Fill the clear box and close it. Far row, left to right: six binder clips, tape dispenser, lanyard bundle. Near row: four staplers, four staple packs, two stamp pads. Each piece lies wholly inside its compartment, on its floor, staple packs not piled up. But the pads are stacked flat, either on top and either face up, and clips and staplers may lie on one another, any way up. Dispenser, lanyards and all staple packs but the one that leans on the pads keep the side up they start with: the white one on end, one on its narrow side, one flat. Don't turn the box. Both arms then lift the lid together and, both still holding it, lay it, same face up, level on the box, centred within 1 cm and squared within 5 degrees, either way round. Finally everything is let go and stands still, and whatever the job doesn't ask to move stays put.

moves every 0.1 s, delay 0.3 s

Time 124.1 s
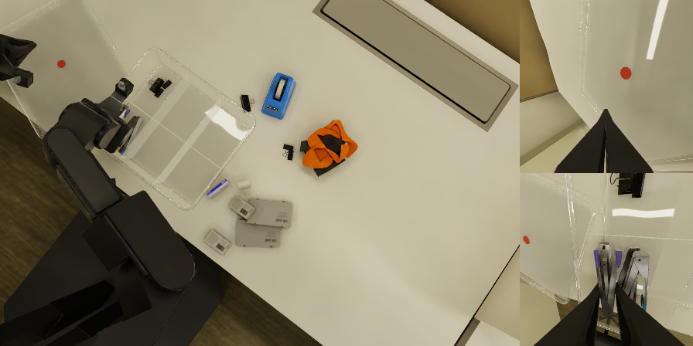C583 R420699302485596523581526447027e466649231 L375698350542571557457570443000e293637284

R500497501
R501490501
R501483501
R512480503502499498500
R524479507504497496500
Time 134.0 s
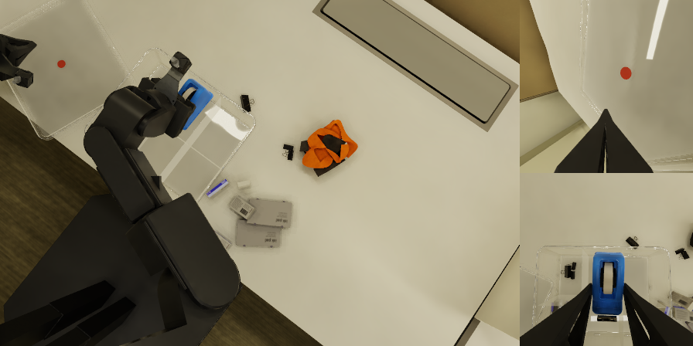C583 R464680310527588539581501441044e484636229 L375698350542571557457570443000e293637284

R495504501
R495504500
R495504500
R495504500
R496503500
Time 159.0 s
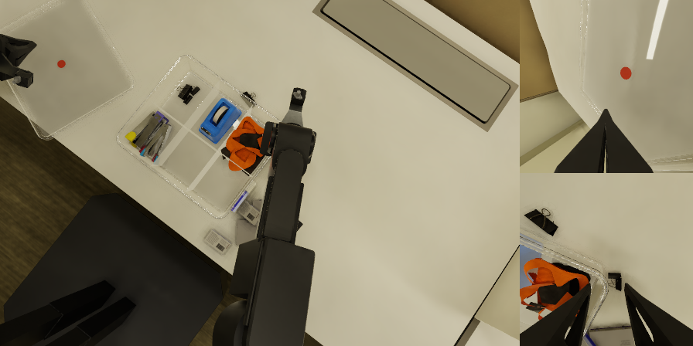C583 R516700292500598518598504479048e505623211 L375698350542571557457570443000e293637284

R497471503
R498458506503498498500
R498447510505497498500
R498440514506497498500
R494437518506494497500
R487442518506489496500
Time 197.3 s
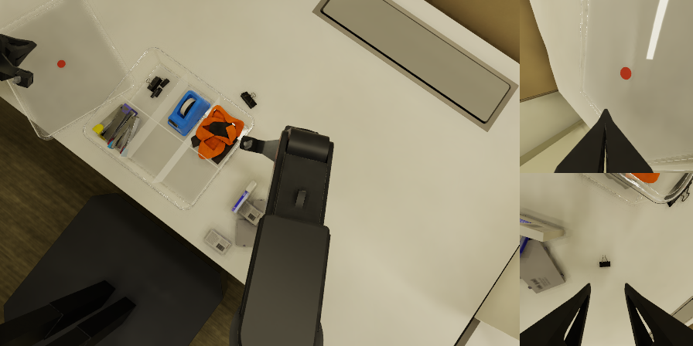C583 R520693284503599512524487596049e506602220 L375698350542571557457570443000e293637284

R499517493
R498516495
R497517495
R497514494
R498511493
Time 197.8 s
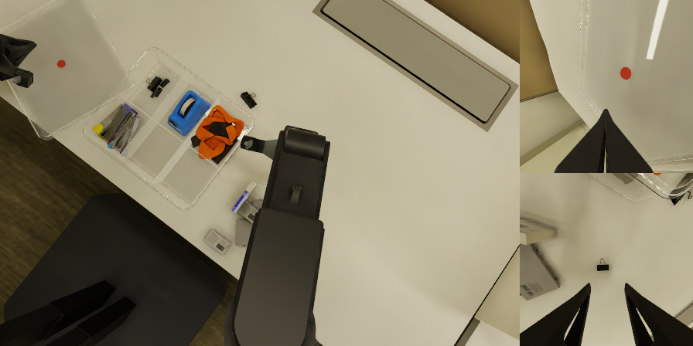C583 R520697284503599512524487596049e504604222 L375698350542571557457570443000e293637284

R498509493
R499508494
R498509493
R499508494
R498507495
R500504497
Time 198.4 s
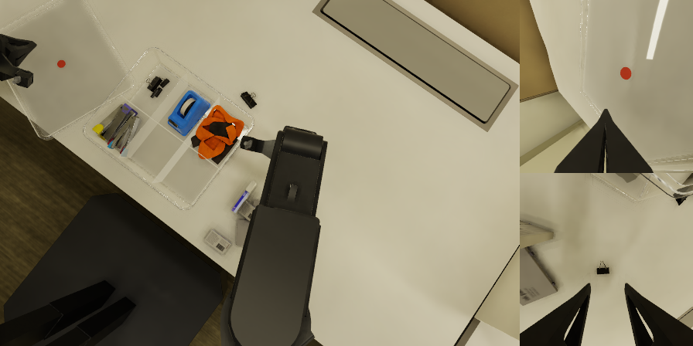C583 R520699284503599512524488596049e503605223 L375698350542571557457570443000e293637284

hold
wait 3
R499506500
R498511500
R497511500
R497509501
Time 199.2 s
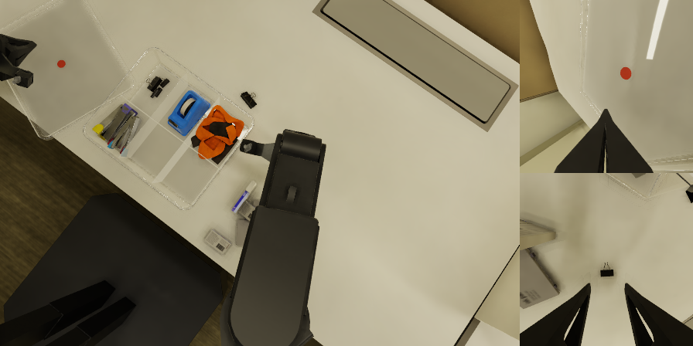C583 R520701283503599511524489596049e503607223 L375698350542571557457570443000e293637284

R499506503
R500506502
R499506501
R499507501
R499507501
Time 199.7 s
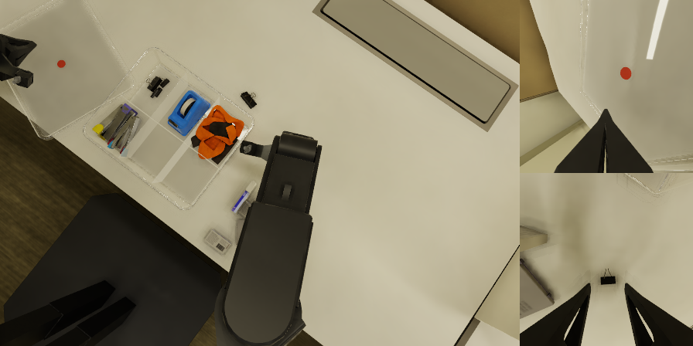C583 R519706283503599511524489597049e501609225 L375698350542571557457570443000e293637284

R499504501
hold
R499502500
R499502500
R499502500
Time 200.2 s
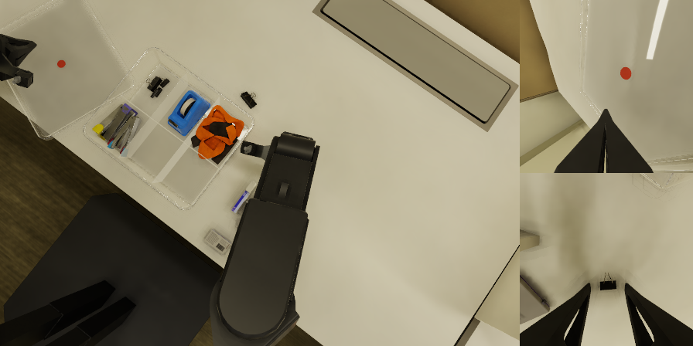C583 R519708283503599511524489596049e500610226 L375698350542571557457570443000e293637284

R499502500
R499502500
R499502500
R499502500
R499502500
R499502500
R499502500
R499502500
R499500500
R499499500
R498499500500500501462
R498499500500500501462
R498499501500500501476
R498499501500500501491
R499499501500500500491
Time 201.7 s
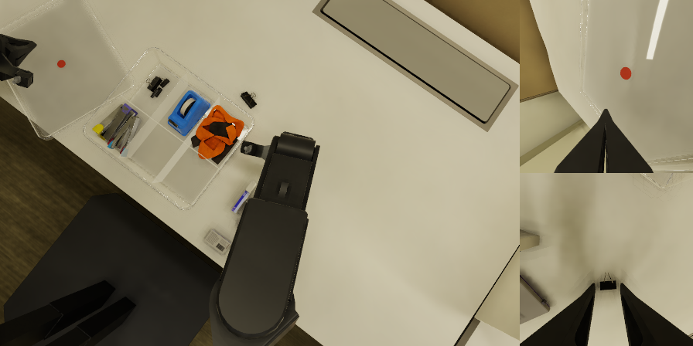C583 R520708283503599511524489596029e500610226 L375698350542571557457570443000e293637284

R499499501500500500491
R498488502
R499477502
R487470507503502502490
R483463513506504502490
R474463517507504503490
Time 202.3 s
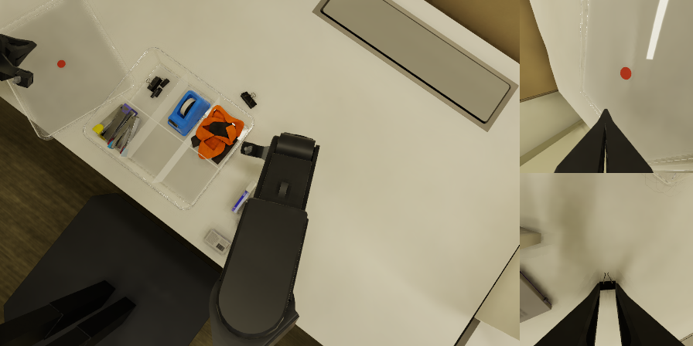C583 R519707282503600507524492597022e501610225 L375698350542571557457570443000e293637284

R469467518506504503490
R467469518507503504490
R469472515506504503490
R470475515506505503490
R468480516506505504490
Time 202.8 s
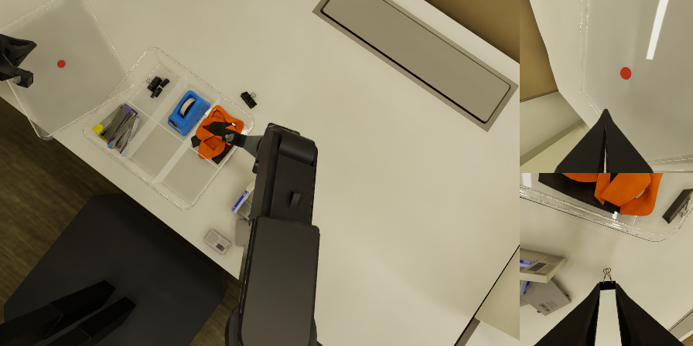C583 R508695287503599513534487593022e506608219 L375698350542571557457570443000e293637284

R465487517506505504490e499514496
R464492517505505504490e496517500
R459495521505505506490
R459494525506504504490
R460494526506505504490
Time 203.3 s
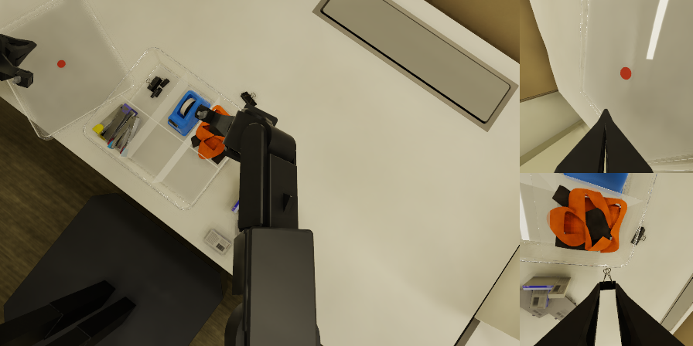C583 R498687293504598520546481587022e507609217 L375698350542571557457570443000e293637284

R462496522505506504490
R463497522505506504490
R462496523506505504490
R462495523506505504490
R462495522505505504490
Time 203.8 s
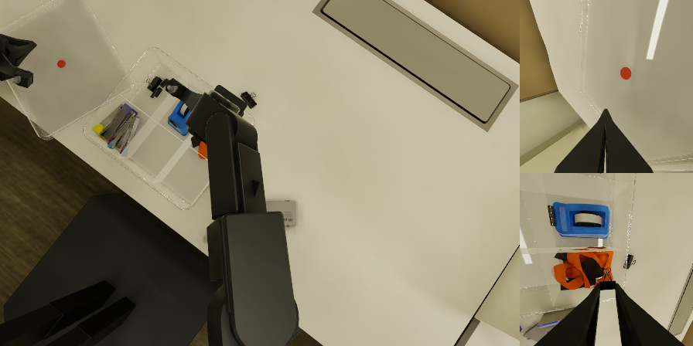C583 R481687305503596528559475577022e501617222 L375698350542571557457570443000e293637284

R463496522505506504490
R464496523505506504490e479518513
R466497522505506504490e478518513
R469498523505508504490
R474499522504508502490
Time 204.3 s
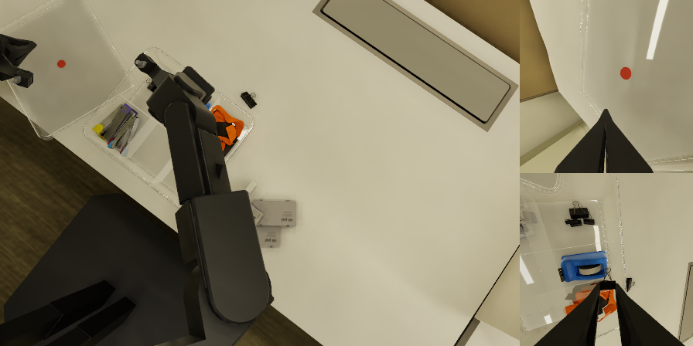C583 R467686315503594535568472568022e493622228 L375698350542571557457570443000e293637284

R474498522504508503490
R474503521504508503490
R475508520504507502490
R485519512501505502490
R496524504
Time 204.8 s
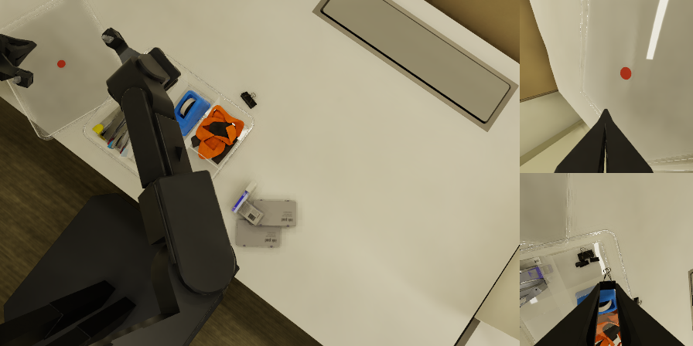C583 R451685327504590543578471556022e482628236 L375698350542571557457570443000e293637284

R506525499
R509516498
R506513498
R501511500
R500513499
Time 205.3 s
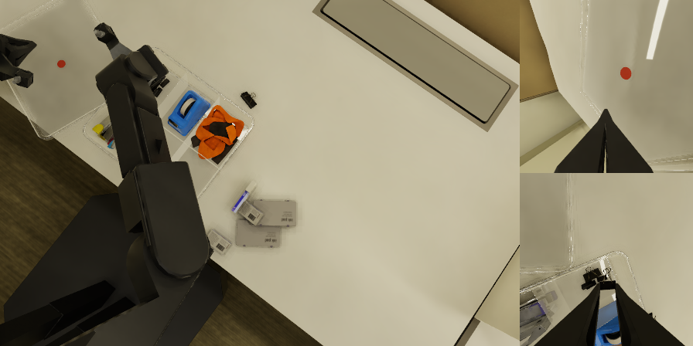C583 R445693331503589545582472550022e473631240 L375698350542571557457570443000e293637284

R500512499
R501510499
R502509500
R501509499
R501510498
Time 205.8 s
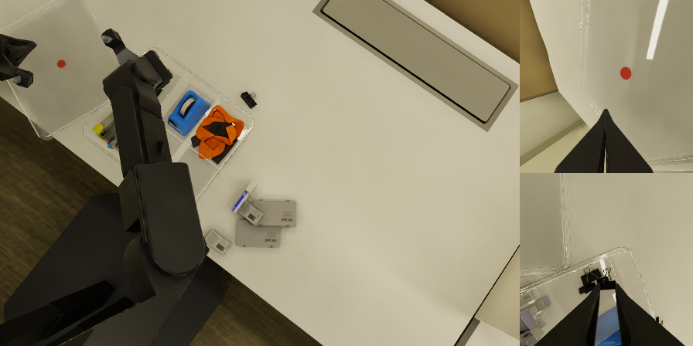C583 R445698332504589545582472549022e472633240 L375698350542571557457570443000e293637284

R501506499
R501503499
hold
hold
hold
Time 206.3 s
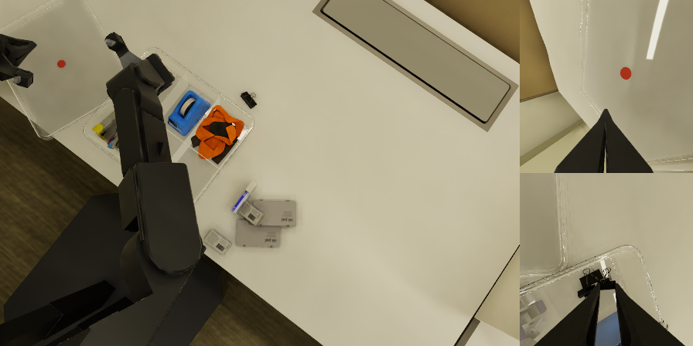C583 R446701331504589544582472549022e470633240 L375698350542571557457570443000e293637284

R500501500500500499514
R500501500500500500512
R499501500500500500508
hold
hold
hold
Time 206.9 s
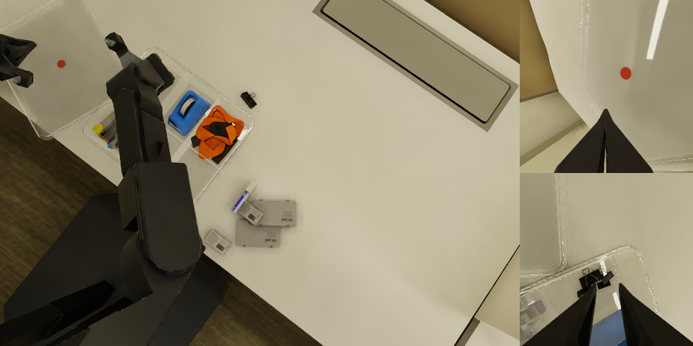C583 R446701331504589545582471550032e470633241 L375698350542571557457570443000e293637284

R500493500
R500486500
R503478493500498501500
R505472487500497501500
R512470481500498501500
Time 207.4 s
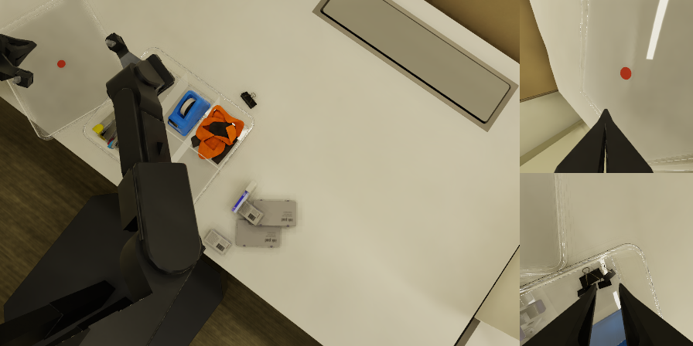C583 R446701331505590543582471550032e471633240 L375698350542571557457570443000e293637284

R511468479500498501500
R507467478500496502500
R506469477500495502500
R509475474499496501500
R511479472499496501500
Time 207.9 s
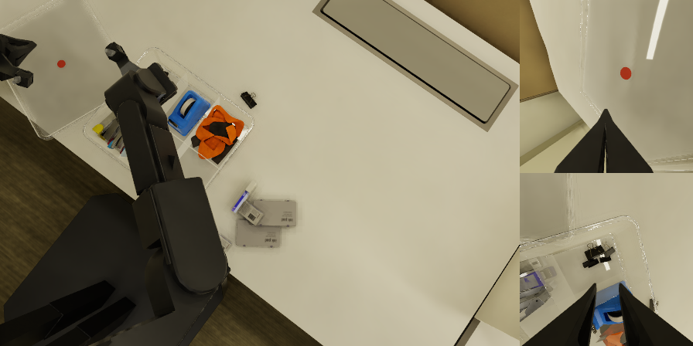C583 R449693321506592538580473554032e481634233 L375698350542571557457570443000e293637284

R511483471499496501505
R511487469498496501505
R510492468497496502506
R509494467497496502500
R510494466497497501505
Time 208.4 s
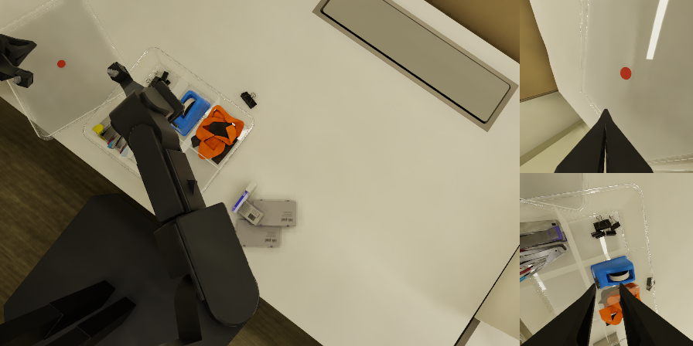C583 R455687307504594533576476560035e492633223 L375698350542571557457570443000e293637284

R510493466497497501500e522488476
R509494466497496501500e522485477
R512494465497495499500
R513488470498495500505
R513488470498495500505
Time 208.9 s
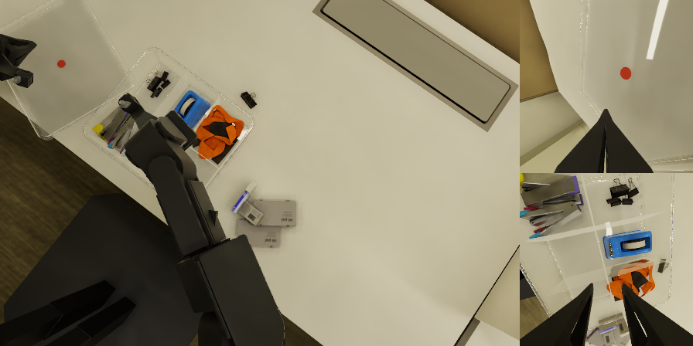C583 R460687290501597525574483565041e501632211 L375698350542571557457570443000e293637284

R513490469497496499506e519478480
R512491467497496499500e519475480
R514489468497495498504
R513488469497496500500
R512491468497496500505
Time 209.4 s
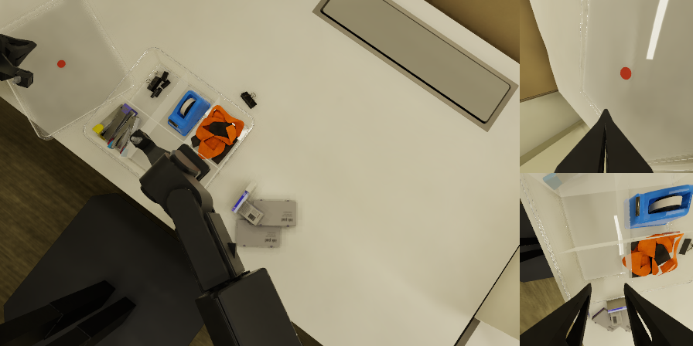C583 R467688271500599516569488572048e509627199 L375698350542571557457570443000e293637284

R513491467497496499500
R512491466497496500505e513474479
R511492467497496500500e513473480
R514490468497496498500
R512490468497497500500
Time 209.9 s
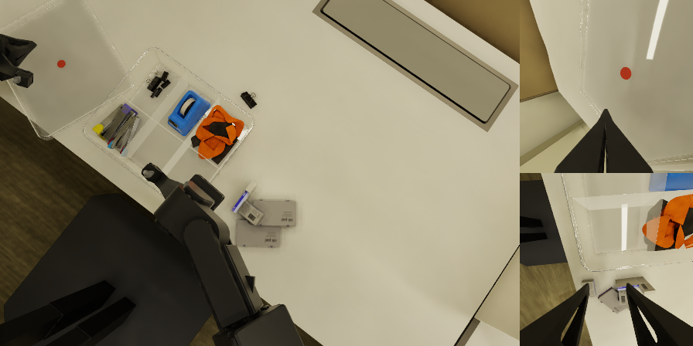C583 R472688255499600508565494576054e515620188 L375698350542571557457570443000e293637284

R510497469497496500505
R510502472497497500505
R505512482e502493492
R503517492e500499500
R502517494
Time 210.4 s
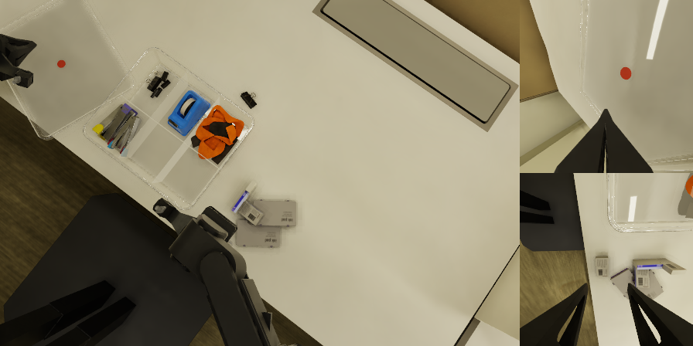C583 R479689240500600501561499580059e518614179 L375698350542571557457570443000e293637284

R505508500
R502508500
R500510501
R500511500
R500510499
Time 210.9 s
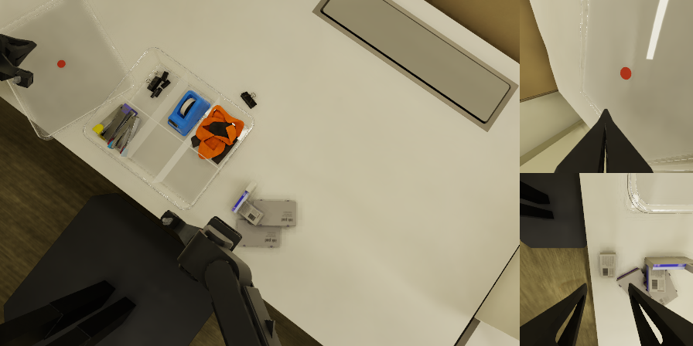C583 R480695237500600501560499580059e519614178 L375698350542571557457570443000e293637284

R501508500
R500508500
R500508500
R500507499
R501504499
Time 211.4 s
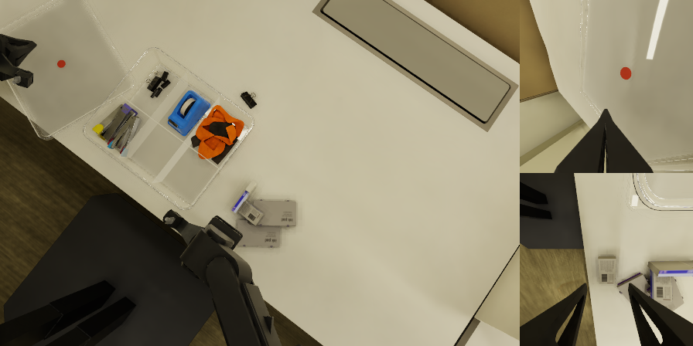C583 R480700238500600501560499580059e518616179 L375698350542571557457570443000e293637284

hold
hold
hold
R498505501
R497509502500499500500
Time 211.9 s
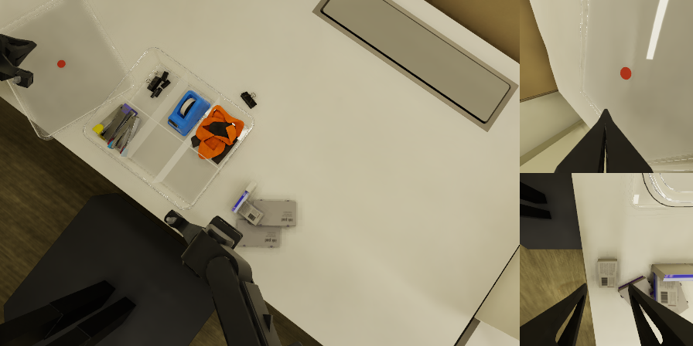C583 R480701237500600501560499580059e517618179 L375698350542571557457570443000e293637284

R495510501
R498506501
R500505500
R501506501
R500508500
R500508500
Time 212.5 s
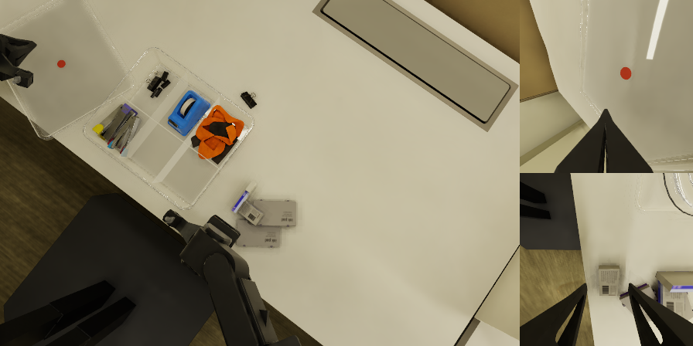C583 R478705238500600501559499581059e517619181 L375698350542571557457570443000e293637284

R500506500
R500503499
hold
hold
hold
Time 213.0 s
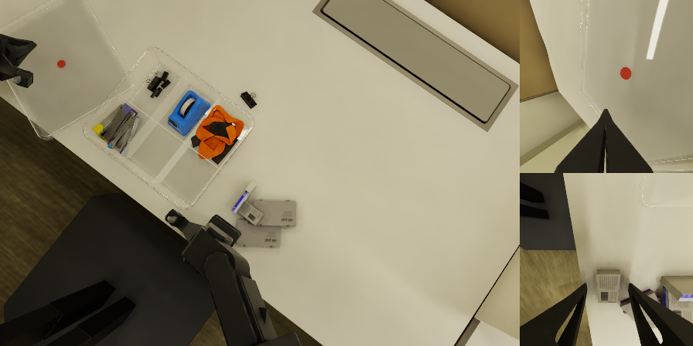C583 R479708238500600501559499581059e516621181 L375698350542571557457570443000e293637284

R500500501500500500460
R500500500500500500460
R500500501500500500473
R500500500500500500490
R500500500500500500490
R500500500500500500490
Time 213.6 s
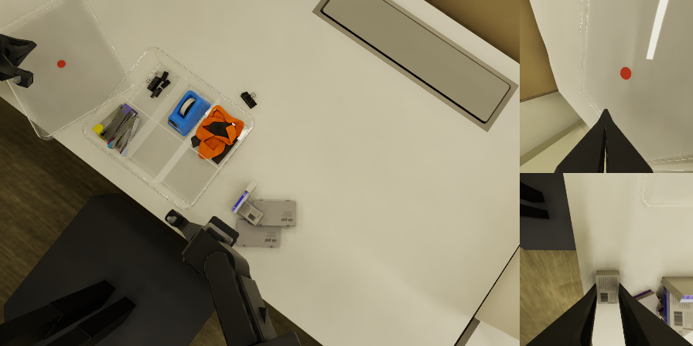C583 R478708238500600501559499581029e516621181 L375698350542571557457570443000e293637284

R500490500
R500480500
R499463503
R499450507
R497451518504499499490
R492459525505499499490
R484470530504499500490
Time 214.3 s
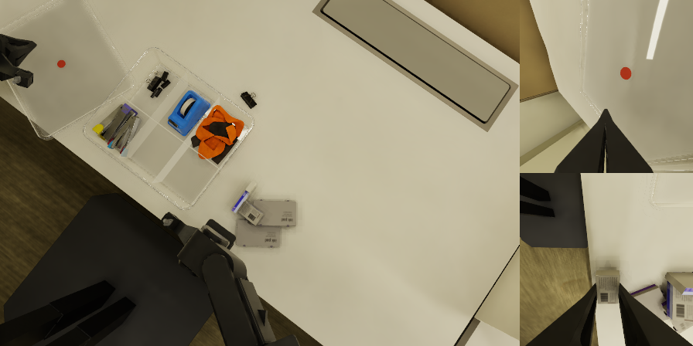C583 R477700236500600496559503581029e517619182 L375698350542571557457570443000e293637284

R479474534504498501490
R479479536504498501490
R483483536504500500490e495490534
R486488536504501499490e493488536
R489491535502499497490
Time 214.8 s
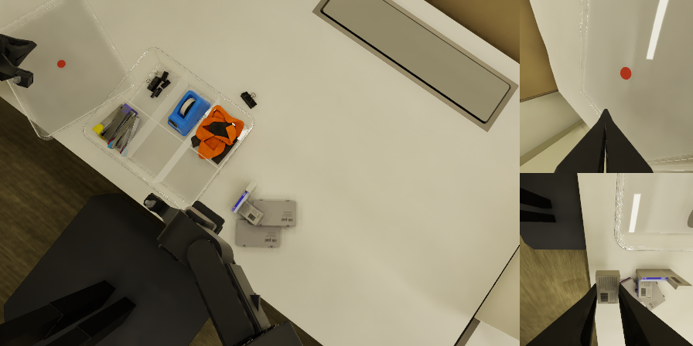C583 R472690246501600499559500581029e517615188 L375698350542571557457570443000e293637284

R486495531501500499490
R486495532
R487494533502501499490e488489534
R488493536503501498490e486485536
R489491535502500497490
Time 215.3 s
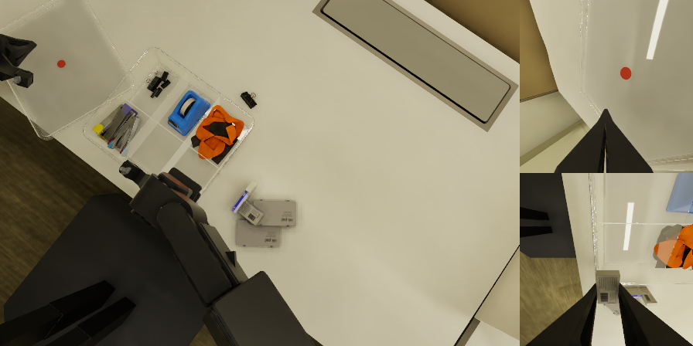C583 R462688261502600503558497581029e512614205 L375698350542571557457570443000e293637284

R488494533
R488495533
R489493533502502499490e482486530
R495492524502502499490e489482521
R498491520502500498490
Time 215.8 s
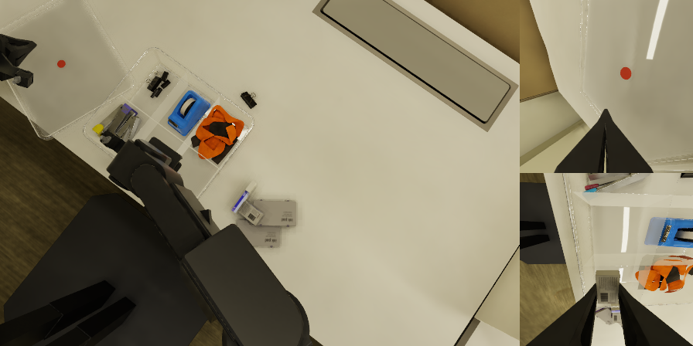C583 R453688277503600504559495581029e503613221 L375698350542571557457570443000e293637284

R497494519
R495495520
R494494516
R498497512501501499490e492487512
R502499510e494487510
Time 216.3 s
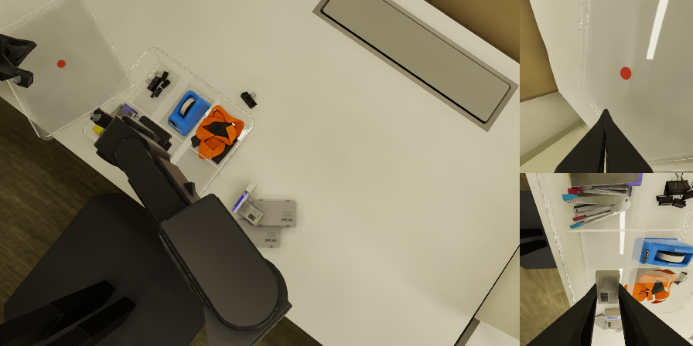C583 R448688286505600506560493580029e497610230 L375698350542571557457570443000e293637284

R503499510
R501498510
R501499508
R500500508
R499502507
